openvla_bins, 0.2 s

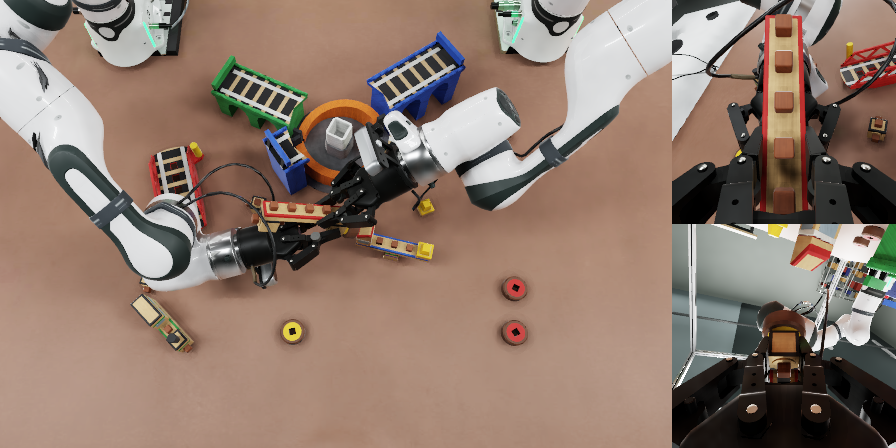R -8 3 906, 97 -26 -4, -19 -80 57, 32. L -22 -18 871, -81 45 37, -19 -80 56, 32. Camera 1059, -1 -33 -94

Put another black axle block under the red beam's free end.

128 128 128 128 128 128 1 128 129 128 128 128 128 0
